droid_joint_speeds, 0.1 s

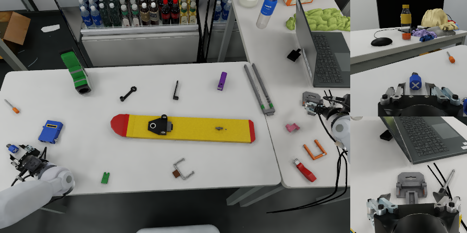R joints -25 25 -16 72 87 -32 22, 652 -571 49, 68 -20 -71, -29 -96 0, 90. L joints 167 27 -81 -84 -115 -46 -63, 498 655 17, 50 79 -34, 85 -53 1, 42. Camera 168 37 896, 47 -1 -88, -3 -100 0

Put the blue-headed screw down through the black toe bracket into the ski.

[0.00, 0.00, 0.00, 0.00, 0.00, 0.00, 0.00, 0.00, -0.14, 0.11, 0.28, 0.10, -0.31, -0.09, 0.18, 0.54]
